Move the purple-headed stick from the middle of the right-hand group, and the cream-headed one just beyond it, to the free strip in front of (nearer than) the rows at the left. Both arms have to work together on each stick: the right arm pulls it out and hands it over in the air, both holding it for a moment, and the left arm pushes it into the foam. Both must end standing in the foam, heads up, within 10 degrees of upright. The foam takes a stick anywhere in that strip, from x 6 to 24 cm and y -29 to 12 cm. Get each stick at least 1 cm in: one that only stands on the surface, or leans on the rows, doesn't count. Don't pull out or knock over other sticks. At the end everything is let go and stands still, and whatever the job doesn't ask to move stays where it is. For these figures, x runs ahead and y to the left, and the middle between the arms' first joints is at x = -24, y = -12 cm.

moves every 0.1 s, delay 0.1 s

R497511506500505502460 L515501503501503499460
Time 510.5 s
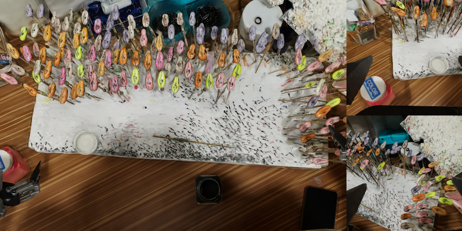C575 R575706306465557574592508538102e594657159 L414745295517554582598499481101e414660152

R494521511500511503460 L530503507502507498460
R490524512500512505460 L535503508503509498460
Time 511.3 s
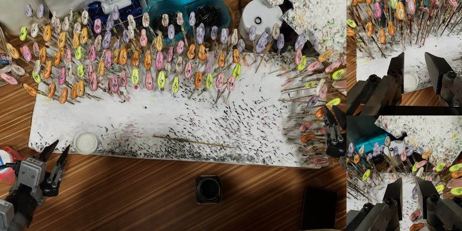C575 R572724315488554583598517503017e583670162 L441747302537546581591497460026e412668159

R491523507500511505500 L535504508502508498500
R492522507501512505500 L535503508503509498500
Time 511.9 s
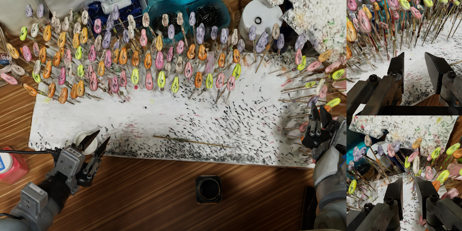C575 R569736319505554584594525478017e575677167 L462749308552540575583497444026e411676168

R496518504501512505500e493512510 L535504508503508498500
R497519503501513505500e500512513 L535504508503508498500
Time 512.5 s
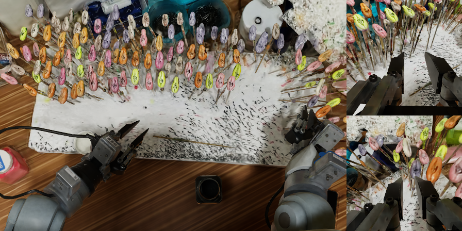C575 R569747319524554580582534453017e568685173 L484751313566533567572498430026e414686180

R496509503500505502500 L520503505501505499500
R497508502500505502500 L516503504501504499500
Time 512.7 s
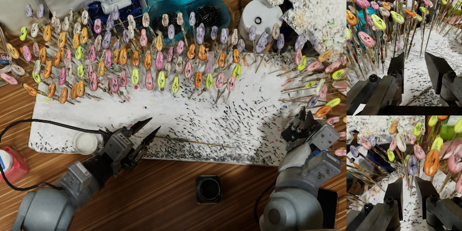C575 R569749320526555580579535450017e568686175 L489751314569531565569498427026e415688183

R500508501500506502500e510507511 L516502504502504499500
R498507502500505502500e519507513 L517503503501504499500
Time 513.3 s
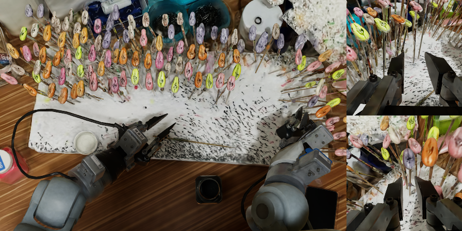C575 R569752320533555576572538441017e573689180 L496752316573529562564500424026e417692188

R498502503500501501500 L507501501
R498502502 L506502501500502500500
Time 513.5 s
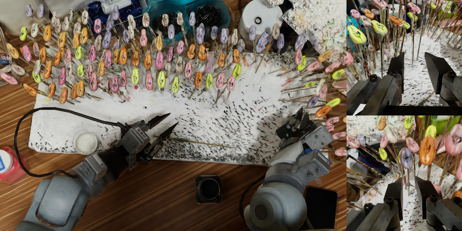C575 R569753320533556576571538441017e576690182 L497752317574528561563500423026e418692188

R500502501500503501500e517503512 L507501501
R500503500e523503515 L505501502
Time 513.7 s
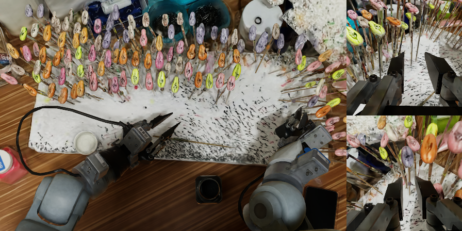C575 R569753320535556575569539439017e579690184 L499752317575529560562500422026e418693189

R497500503 L503501500
R498500502
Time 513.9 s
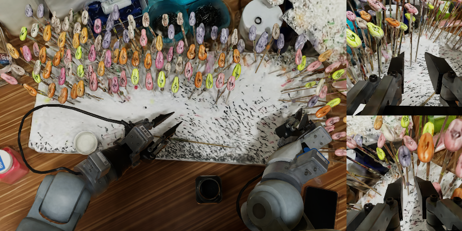C575 R569753320535556575569539439017e582690186 L499752317575528560562500422026e418693190

hold
hold
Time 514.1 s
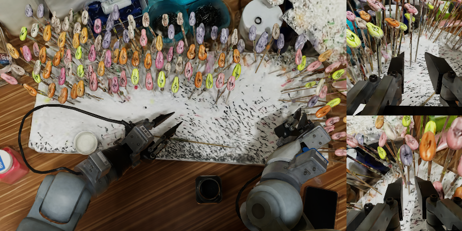C575 R569753320535556575569539439017e582691187 L499752317575529560562500422026e418693190

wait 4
R506509510500502500500
R513518520500503500500
R512514519e508509523
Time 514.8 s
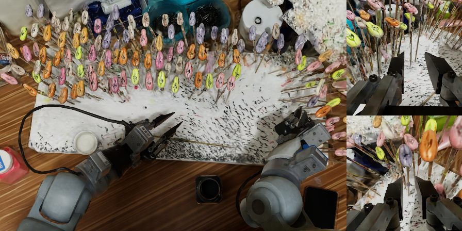C575 R571757324536556574568539438017e582692190 L499752317575529560562500422026e418693190

R510512515500502500500e512507522
R509513517500502500500
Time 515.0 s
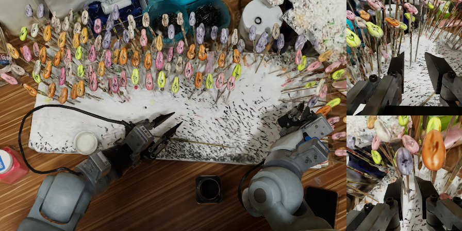C575 R573759327537556574567539437017e583694194 L499752317575529560562500422026e418693190

R506509513
R504504507
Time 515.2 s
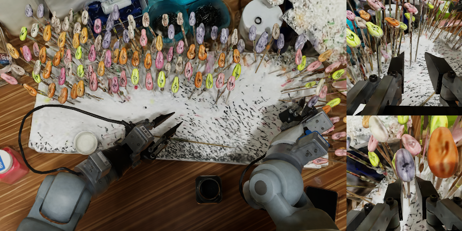C575 R574761330538556573566539436017e583695197 L499752317575529560562500422026e418693190

R500502502500500501484e509499505
R500500501501500500484e509499504
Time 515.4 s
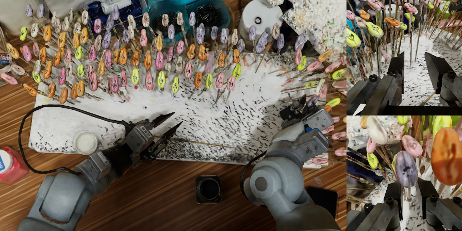C575 R575762330538557573566539436009e584695198 L499752317575529560562500422026e418693190

R500499501501500499492
hold
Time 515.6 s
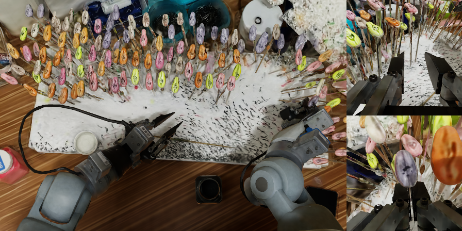C575 R575762330538556574566539436003e585695199 L499752317575529560562500422026e418693190

hold
hold
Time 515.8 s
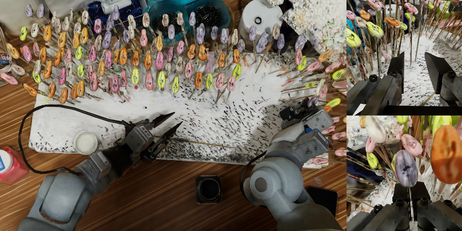C575 R575762330538556573566539436003e585695199 L499752317575529560562500422026e418693190

R501491498
R503483495
R505475492
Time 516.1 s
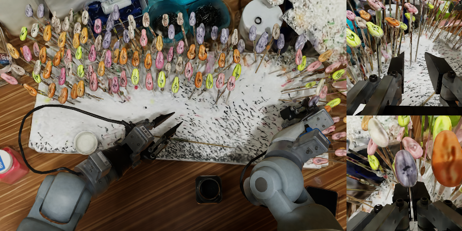C575 R575759330539556574566539436003e586695198 L499752317575529560562500422026e418693190

R506473490
R503482494
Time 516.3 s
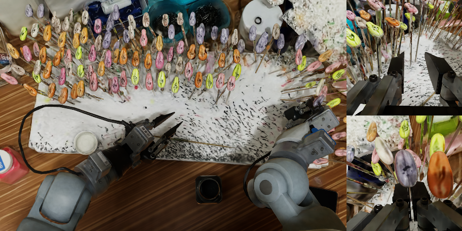C575 R576754329538556574566539436003e588693196 L499752317575529560562500422026e418693190

R501494497
R500500497
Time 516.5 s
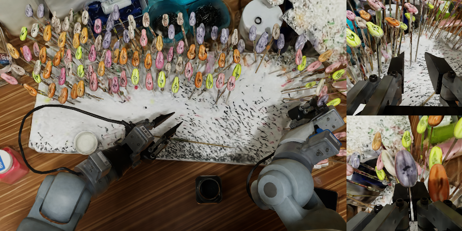C575 R577752328539555574566539436003e589693196 L499752317575529560562500422026e418693190

R500501497
R500501497
R500501498
hold
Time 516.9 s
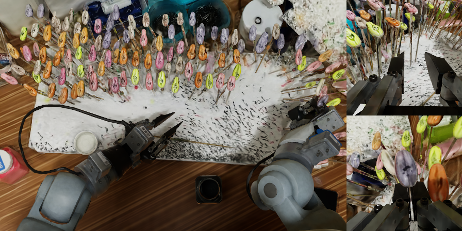C575 R577752328538555574566539436003e589692195 L499752317575529560562500422026e418693190

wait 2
R485497497498493498498
R470495496497486496498
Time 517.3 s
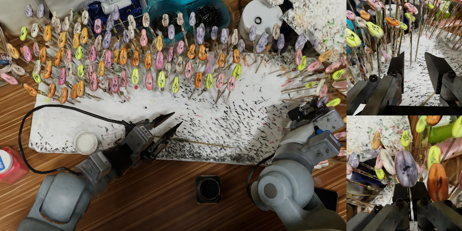C575 R575752327537556574569537438003e590692195 L499752317575529560562500422026e418693190

R471495496499488497498
R471494497499488497498
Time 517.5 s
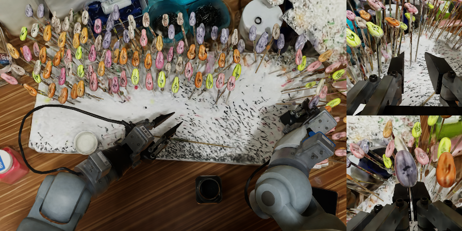C575 R569751326531556577575535444003e592691195 L499752317575529560562500422026e418693190

R466494497498485496498
R471494499499488497498
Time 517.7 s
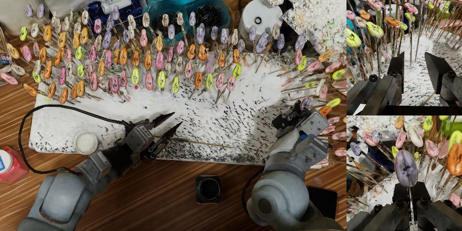C575 R562750325525556579582531452003e594690195 L499752317575529560562500422026e418693190

R470495499499488497498e502499499
R465495499498485496498e502499501
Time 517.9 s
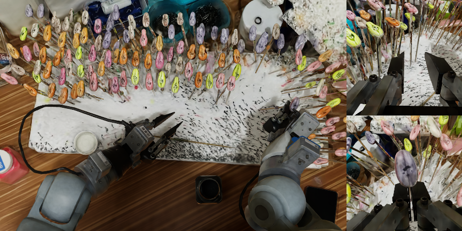C575 R557749325520557580586529458003e595689195 L499752317575529560562500422026e418693190

R471496498498488497498
R472496499499488497498
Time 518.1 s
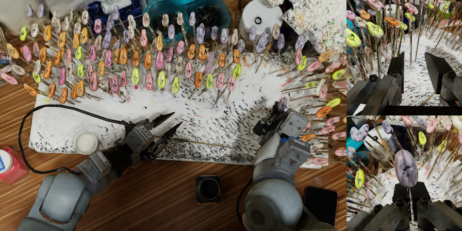C575 R551749324514558580591526466003e596689195 L499752317575529560562500422026e418693190

R466495501499485496498
R471495502499488497498
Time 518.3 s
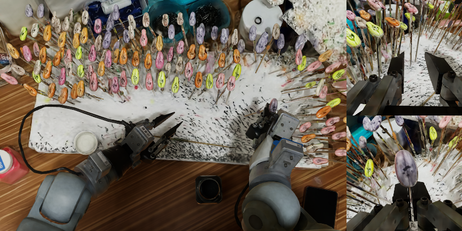C575 R544749323507559581594522475003e597689197 L499752317575529560562500422026e418693190

R470495503499488497498
R465496503499485496498
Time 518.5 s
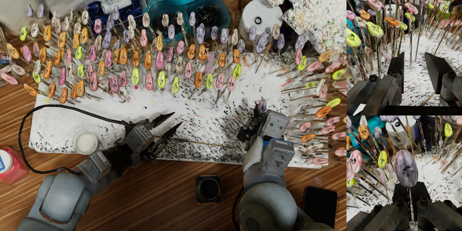C575 R539748322502560580597519483003e598689199 L499752317575529560562500422026e418693190

R471496503500488497498e498504508
R472496504499489496498e496506509
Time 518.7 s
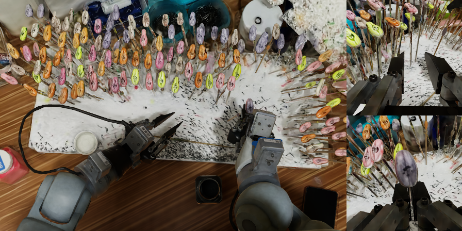C575 R532748322496560580598516492003e599690201 L499752317575529560562500422026e418693190

R465497504498486496498
R470495506500488498498
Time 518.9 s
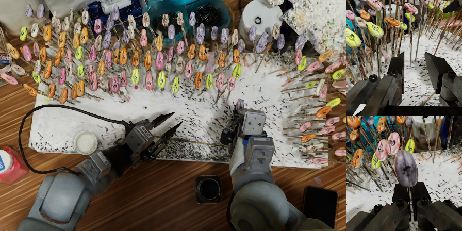C575 R526748322491563577599513501003e598691203 L499752317575529560562500422026e418693190

R472496506500489497498
R471498505499487496498
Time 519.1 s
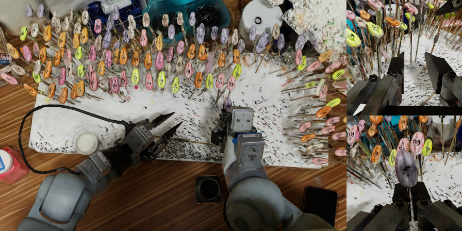C575 R521748322486563576599511509003e598692206 L499752317575529560562500422026e418693190

R471497506499488497498
R485498505500494498498
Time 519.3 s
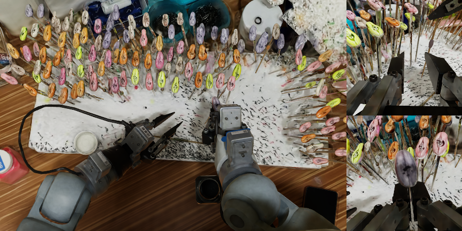C575 R515748323481565574598508518003e598693209 L499752317575529560562500422026e418693190

R487498505500495499498
R485500504499494498498
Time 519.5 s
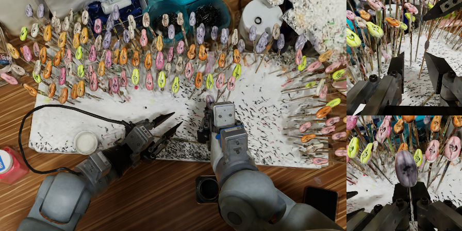C575 R512748323479565573597508521003e598693212 L499752317575529560562500422026e418693190

R485498505500494498498
R486499504500495499498e505501519
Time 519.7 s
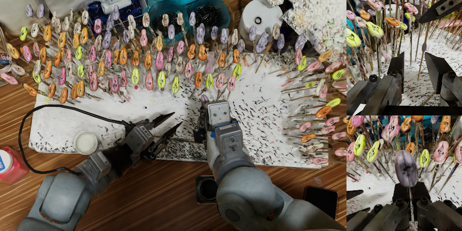C575 R509747323477566572597506525003e598694214 L499752317575529560562500422026e418693190

R489499503500496499498e507500520
R492499504500497499498
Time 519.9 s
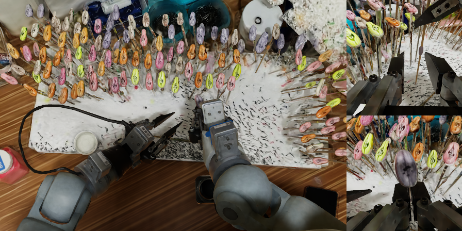C575 R507747323476566571596506528003e599694217 L499752317575529560562500422026e418693190

R493499503500497499498
R493500503500497499498
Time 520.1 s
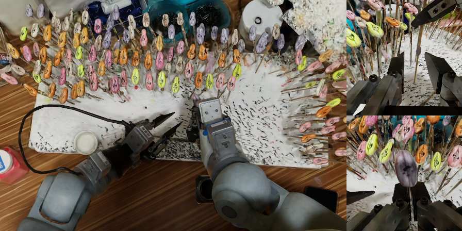C575 R506747323475567570595505529003e599694219 L499752317575529560562500422026e418693190

R492499503500497499498e506499517
R493499503e508498519
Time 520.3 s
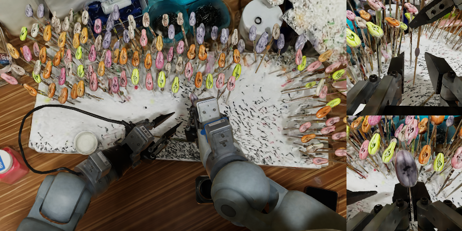C575 R505748323474567569595505531003e600694222 L499752317575529560562500422026e418693190

R497498504
R498500502
